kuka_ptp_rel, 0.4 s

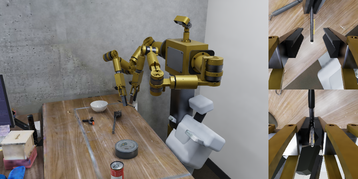R joints -39 99 88 -73 23 114 72, 424 14 157, -6 46 -89, -61 -72 -33, 6. L joints 1 93 -18 -84 -78 102 -56, 379 52 192, 15 -14 -98, -70 -72 0, 37. Camera 939 1615 883, -32 -88 -34, -94 34 0

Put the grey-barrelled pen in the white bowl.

R: PTP_REL {A1 0.12, A2 -0.20, A3 -0.02, A4 0.14, A5 -0.15, A6 0.04, A7 -0.02}
R: GRIP(0.5)
L: PTP_REL {A1 -2.00, A2 0.04, A3 -1.78, A4 -1.05, A5 -2.11, A6 1.98, A7 -1.45}
L: GRIP(45.8)
